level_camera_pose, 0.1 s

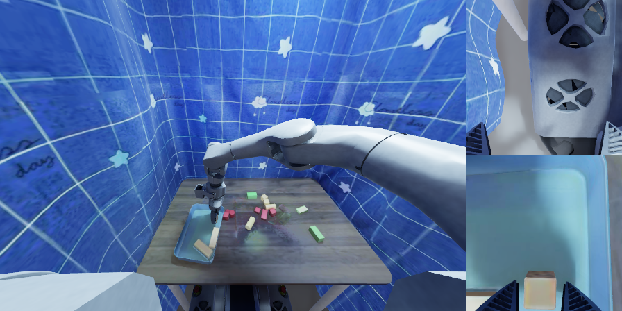R -102 622 440, -8 100 2, 16 0 99, 45. L -218 931 33, -2 100 7, 100 2 0, 119. Base. Camera 648, -1 49 87, 100 1 0
R474655360492600502516500599045 L446733258498600507600502500119 B500500500

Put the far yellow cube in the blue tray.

R473654359491600501516501599046
